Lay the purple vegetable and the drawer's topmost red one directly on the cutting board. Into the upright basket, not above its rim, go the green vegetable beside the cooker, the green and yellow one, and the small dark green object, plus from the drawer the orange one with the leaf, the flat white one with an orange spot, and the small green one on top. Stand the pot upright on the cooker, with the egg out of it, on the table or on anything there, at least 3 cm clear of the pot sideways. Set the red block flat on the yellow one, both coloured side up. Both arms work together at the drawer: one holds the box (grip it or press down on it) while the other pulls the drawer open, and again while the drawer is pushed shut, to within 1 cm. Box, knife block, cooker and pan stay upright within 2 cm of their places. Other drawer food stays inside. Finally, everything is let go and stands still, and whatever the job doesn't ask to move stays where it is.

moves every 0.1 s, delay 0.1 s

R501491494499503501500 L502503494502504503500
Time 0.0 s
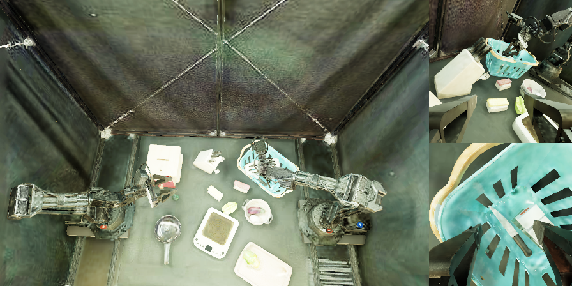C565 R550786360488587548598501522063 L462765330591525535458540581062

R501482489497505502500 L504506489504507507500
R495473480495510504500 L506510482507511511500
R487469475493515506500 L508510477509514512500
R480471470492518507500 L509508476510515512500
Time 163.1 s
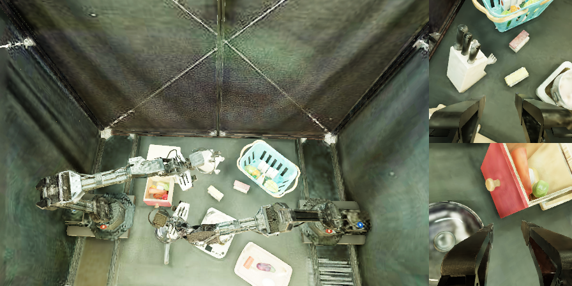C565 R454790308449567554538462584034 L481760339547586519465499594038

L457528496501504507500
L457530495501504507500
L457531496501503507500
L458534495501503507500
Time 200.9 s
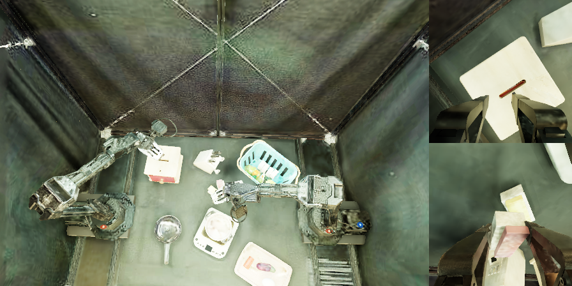C565 R511799329482597518415494447038 L439772369516596521422499562029

R495497500502480504490
R496497501502480504490
R498500502503480503490
R498501503504481503490
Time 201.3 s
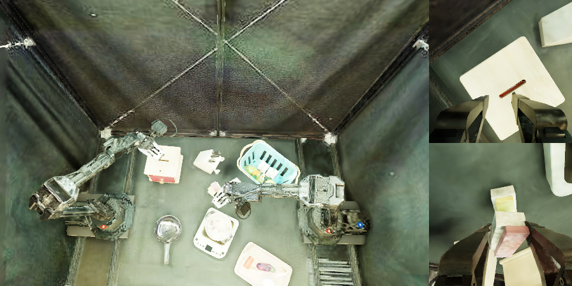C565 R509799328474596514434493425038 L439772369516596521422499562029

R500505503504484503490
R501506503504486503490
R502505503503489502490
R503502503502495501490
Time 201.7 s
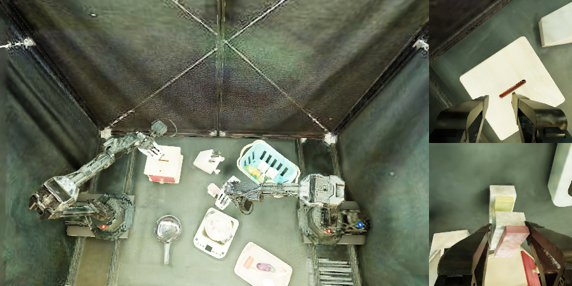C565 R508801328468594513450495413038 L439772369516596521422499562029

R504501502
R504500502
R504500502
R504500502
R503500502
R503500502
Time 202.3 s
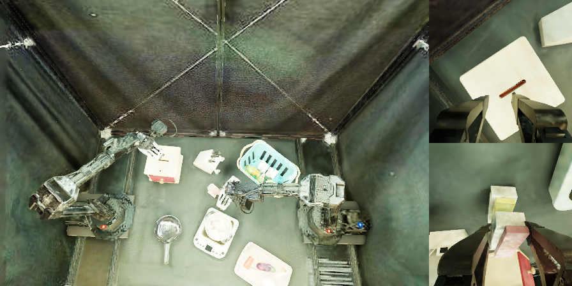C565 R508801328468594513451496413038 L439772369516596521422499562029

R501499502
R501499502
hold
hold
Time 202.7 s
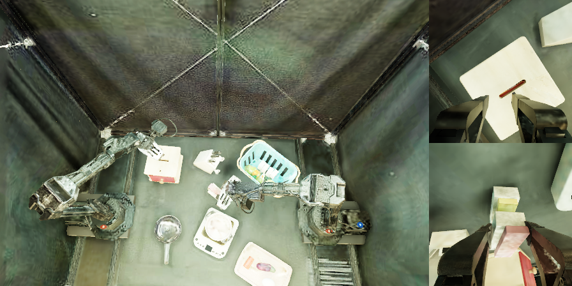C565 R509801328468594513451496413038 L439772369516596521422499562029

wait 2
R499503499
R499506498
R499507498
R500510498
R500512497
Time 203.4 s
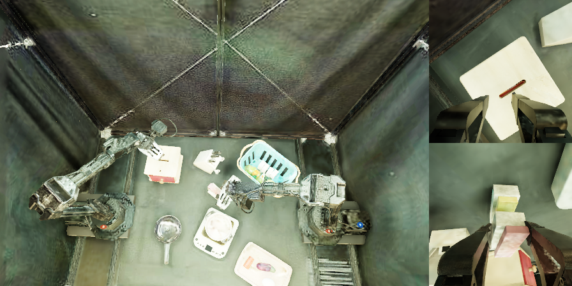C565 R508801329467593514451496413038 L439772369516596521422499562029

R501511497
R502511497
R501509497
R501508497
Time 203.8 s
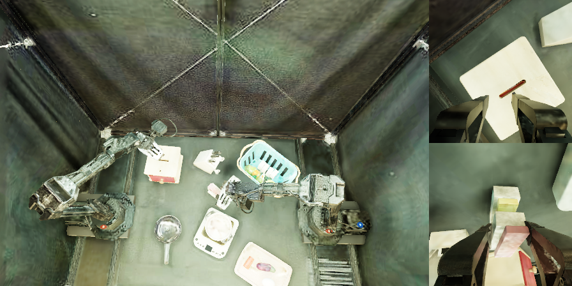C565 R508802329467593514451496413038 L439772369516596521422499562029

R501508497
R501507498
R501506498500499499514
R500504498500500499513
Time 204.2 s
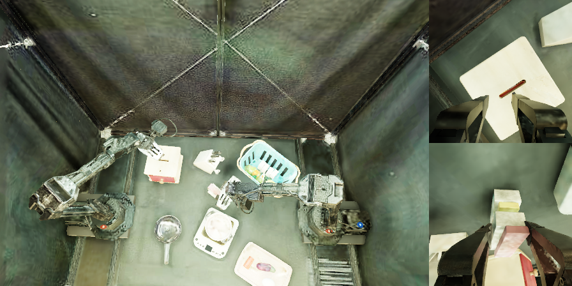C565 R508804329468594514451496413038 L439772369516596521422499562029

R499501498500499500511
hold
R499500498
hold
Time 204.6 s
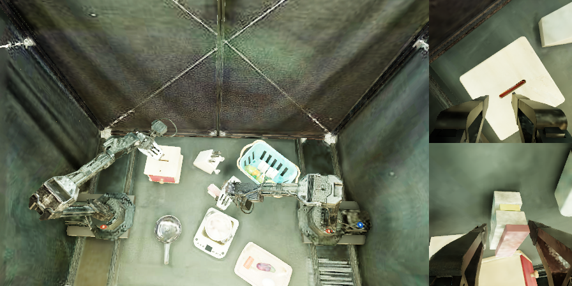C565 R508804329468594514451496413049 L439772369516596521422499562029

hold
hold
hold
hold
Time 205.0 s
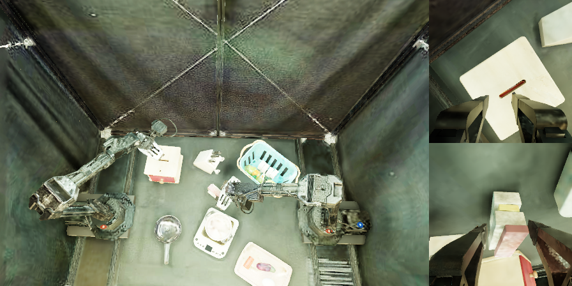C565 R508804328468594514451496413049 L439772369516596521422499562029

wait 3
R503488498
R506477497
R508466495
R511463494
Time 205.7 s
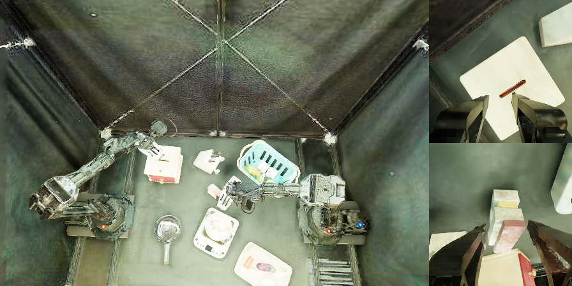C565 R510799327468594513451496413049 L439772369516596521422499562029

R514458489
R517454484
R513468488
R506484494
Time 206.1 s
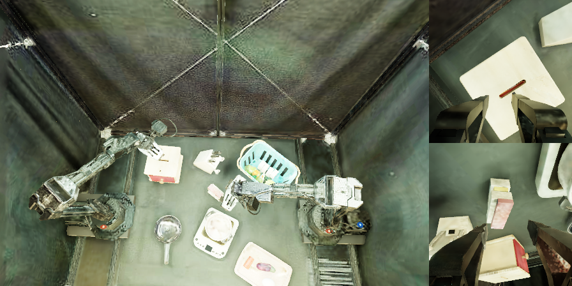C565 R514787324468594513452496412049 L439772369516596521422499562029

R503496500
R502498500
R501497500
R502497501
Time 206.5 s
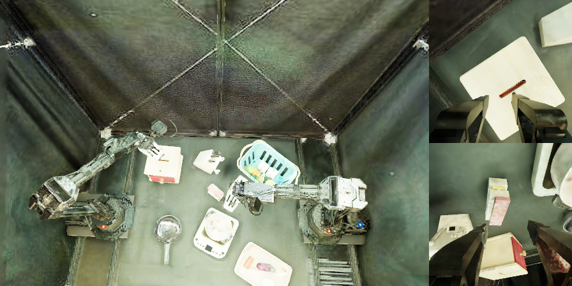C565 R514785323468594513452496412049 L439772369516596521422499562029

R501498500
hold
hold
hold
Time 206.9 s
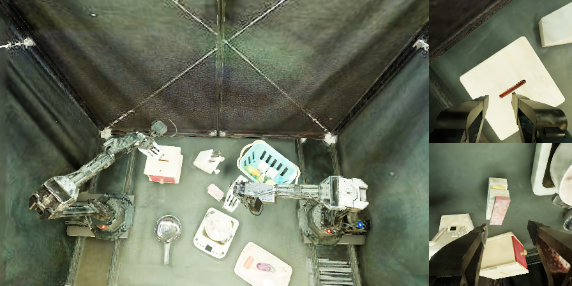C565 R515785323468594513452496413049 L439772369516596521422499562029

hold
hold
hold
hold
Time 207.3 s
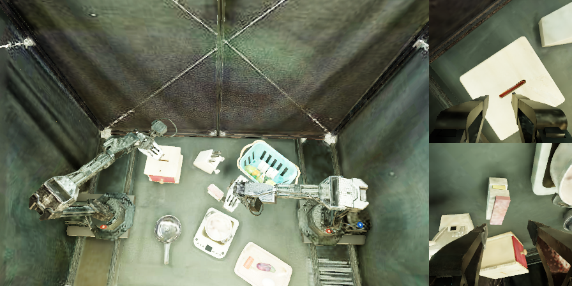C565 R515785323468594513452496413049 L439772369516596521422499562029

hold
hold
hold
hold
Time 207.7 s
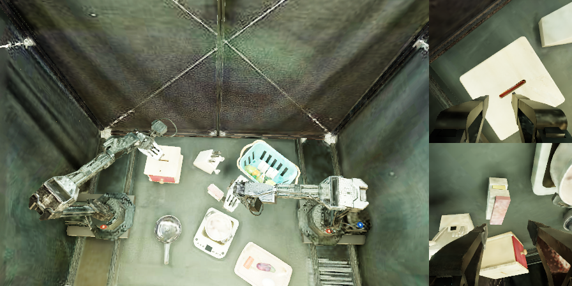C565 R515785323468594513452496413049 L439772369516596521422499562029

hold
hold
hold
hold
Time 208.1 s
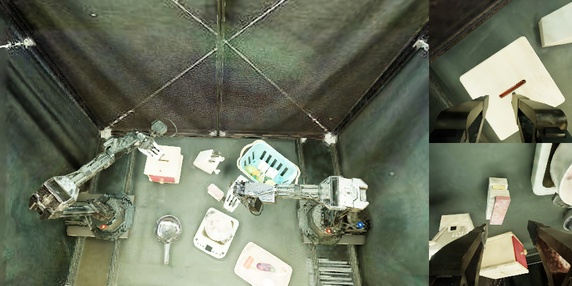C565 R515785323468594513452496413049 L439772369516596521422499562029

done
